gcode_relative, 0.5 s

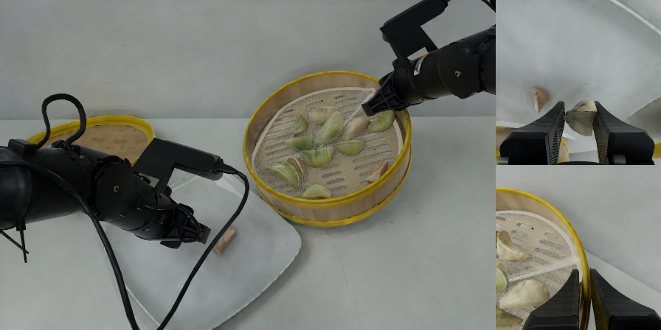R 542 -196 144, 72 9 -69, 40 -86 31, 9. L 348 129 59, 40 -18 -90, 41 91 0, 28. Camera 9 23 531, 70 0 -72, -1 -100 -2

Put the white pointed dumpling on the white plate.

T1 G91 G1 X0.0 Y0.0 Z0.0 A0.0 B0.0 C0.0 S0.0
T2 G91 G1 X-3.9 Y3.3 Z-11.3 A0.4 B0.1 C-0.8 S24.0
